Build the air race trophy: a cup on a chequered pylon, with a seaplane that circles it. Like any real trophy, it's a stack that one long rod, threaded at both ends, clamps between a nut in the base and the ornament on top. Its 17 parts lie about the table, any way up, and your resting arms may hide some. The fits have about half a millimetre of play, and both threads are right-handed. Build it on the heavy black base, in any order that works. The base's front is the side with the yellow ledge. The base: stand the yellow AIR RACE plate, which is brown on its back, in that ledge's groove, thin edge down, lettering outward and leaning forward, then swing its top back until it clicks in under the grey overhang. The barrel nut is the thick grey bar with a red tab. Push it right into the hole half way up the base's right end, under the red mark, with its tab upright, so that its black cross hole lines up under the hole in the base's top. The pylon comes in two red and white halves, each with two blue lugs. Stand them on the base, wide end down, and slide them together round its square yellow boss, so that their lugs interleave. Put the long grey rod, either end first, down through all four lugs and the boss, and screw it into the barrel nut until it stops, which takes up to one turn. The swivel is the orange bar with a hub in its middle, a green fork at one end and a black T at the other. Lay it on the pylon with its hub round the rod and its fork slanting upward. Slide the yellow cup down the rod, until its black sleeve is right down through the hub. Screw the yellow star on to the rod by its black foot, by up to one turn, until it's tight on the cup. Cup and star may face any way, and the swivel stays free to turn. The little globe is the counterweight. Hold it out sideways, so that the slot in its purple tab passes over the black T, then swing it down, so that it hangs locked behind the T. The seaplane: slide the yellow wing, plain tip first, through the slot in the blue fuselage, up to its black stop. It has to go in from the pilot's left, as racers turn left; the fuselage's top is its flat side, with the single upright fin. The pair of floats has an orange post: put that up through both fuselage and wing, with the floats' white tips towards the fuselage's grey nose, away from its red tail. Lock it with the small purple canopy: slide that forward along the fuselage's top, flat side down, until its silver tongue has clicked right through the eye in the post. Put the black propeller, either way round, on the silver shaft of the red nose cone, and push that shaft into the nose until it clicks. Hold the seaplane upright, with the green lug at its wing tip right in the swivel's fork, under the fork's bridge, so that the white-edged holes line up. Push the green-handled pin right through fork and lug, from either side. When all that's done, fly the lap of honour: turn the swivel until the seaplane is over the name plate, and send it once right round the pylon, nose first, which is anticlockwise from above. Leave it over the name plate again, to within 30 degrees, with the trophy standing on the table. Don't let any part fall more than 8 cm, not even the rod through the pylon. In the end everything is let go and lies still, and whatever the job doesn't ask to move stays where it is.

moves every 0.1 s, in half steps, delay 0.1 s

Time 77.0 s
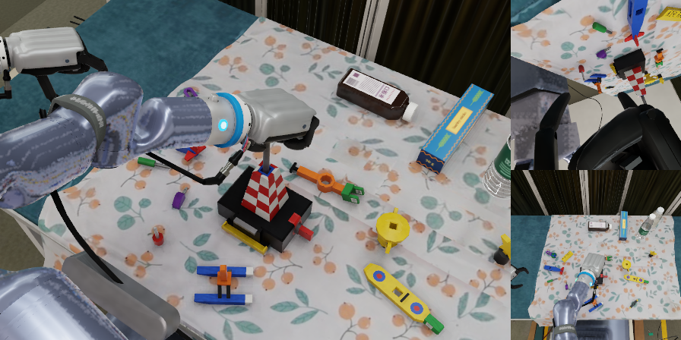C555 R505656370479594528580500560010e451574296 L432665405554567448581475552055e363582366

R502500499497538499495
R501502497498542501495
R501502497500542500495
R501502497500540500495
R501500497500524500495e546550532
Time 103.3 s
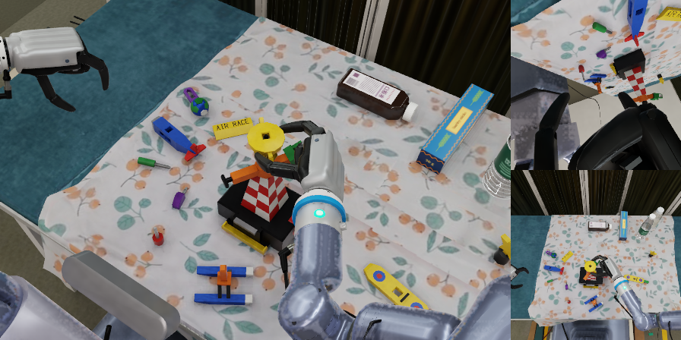C555 R507654369419501559559502581049e553600276 L432665405554567448581475552056e363582366

R501514497
R502516496494500502490
R506522494489500502490
R503522493488500501490
R502520496494500499490
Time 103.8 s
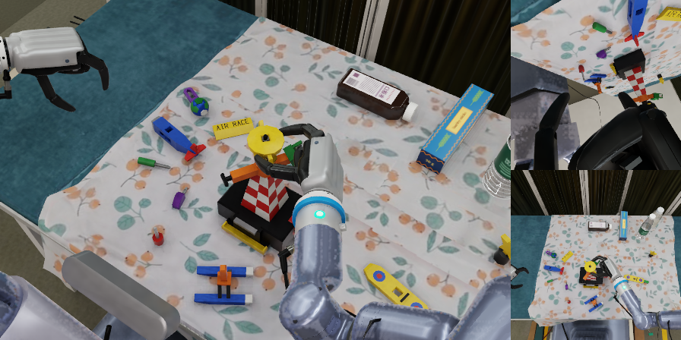C555 R508656369419502559559505581049e553601276 L432665405554567448581475552056e363582366

R499522496500500500490
R499520496503500501490
R501510494
R501504497
R501504497
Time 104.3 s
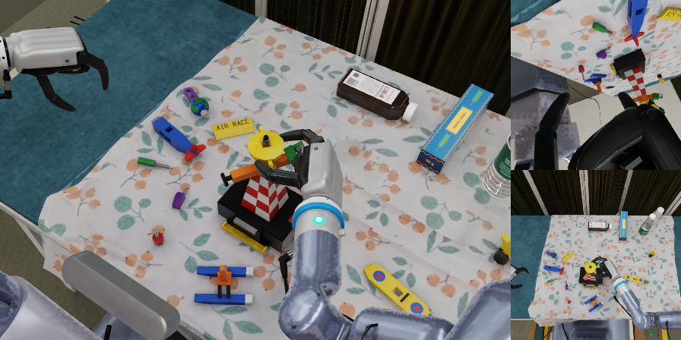C555 R508658369419502559559504581049e552603276 L432665405554567448581475552056e363582366

R501504497
R501504497
hold
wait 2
R502502499500500500530
R502502499500500500530
